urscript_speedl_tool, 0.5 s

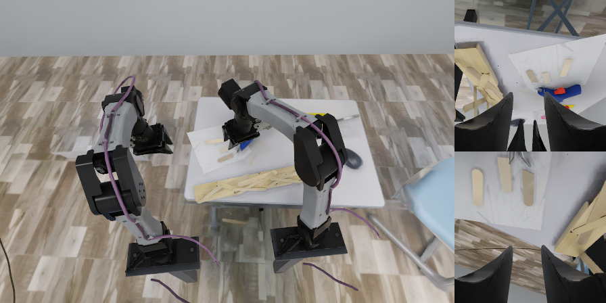R -9 734 487, -8 99 14, 42 16 -89, 31. L -217 713 456, 14 99 7, -14 -5 99, 34. Camera 863, -2 85 52, 100 3 0

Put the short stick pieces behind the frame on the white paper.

halt
